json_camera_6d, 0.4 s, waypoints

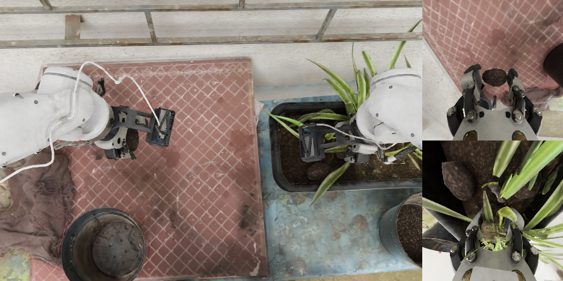R 287 12 847, 0 27 96, -3 -96 26, 49. L -162 0 843, 27 22 94, -16 97 -19, 53. Camera 935, 0 -26 -97
{"right": {"position": [0.287, 0.012, 0.847], "rotation": [-0.999, 0.031, -0.011, -0.033, -0.964, 0.265], "gripper": 0.049}, "left": {"position": [-0.162, 0.000, 0.843], "rotation": [0.950, 0.102, -0.294, -0.162, 0.969, -0.185], "gripper": 0.053}}

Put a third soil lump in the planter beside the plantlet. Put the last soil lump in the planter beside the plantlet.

{"right": {"position": [0.286, 0.013, 0.852], "rotation": [-0.999, 0.031, -0.011, -0.033, -0.964, 0.264], "gripper": 0.062}, "left": {"position": [-0.107, -0.001, 0.829], "rotation": [0.954, 0.084, -0.288, -0.138, 0.975, -0.172], "gripper": 0.039}}
